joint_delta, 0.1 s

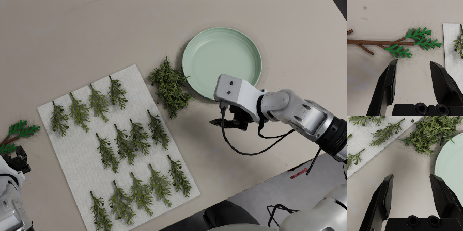R joints -35 -71 32 -15 61 46 28, 301 -130 93, 41 57 -71, 80 -60 -2, 47. L joints -33 56 0 20 -43 64 -9, 381 318 75, 70 2 -71, 4 -100 1, 41. Camera 89 54 926, 27 -11 -96, -36 -93 0

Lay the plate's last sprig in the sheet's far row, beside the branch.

R500500500500500500500501 L501504504505502498501501
